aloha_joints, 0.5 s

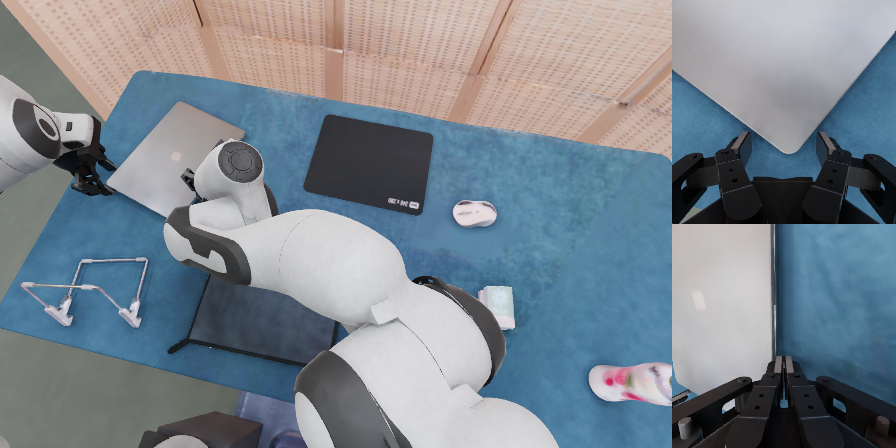R joints 33 65 22 -73 1 164 6, 540 403 27, 14 54 -83, -21 -81 -55, 1. L joints 38 41 0 -100 -11 139 69, 531 640 25, 6 -11 -99, -92 -38 -1, 58. Camera 228 12 786, 38 9 -92, 23 -97 0
[0.666, 0.719, -0.005, -1.740, -0.185, 2.431, 1.199, 0.69, 0.582, 1.129, 0.376, -1.275, 0.025, 2.860, 0.112, 0.01]

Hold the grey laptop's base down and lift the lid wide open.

[0.658, 0.717, -0.003, -1.744, -0.180, 2.435, 1.190, 0.68, 0.593, 1.138, 0.370, -1.250, 0.025, 2.848, 0.118, 0.00]
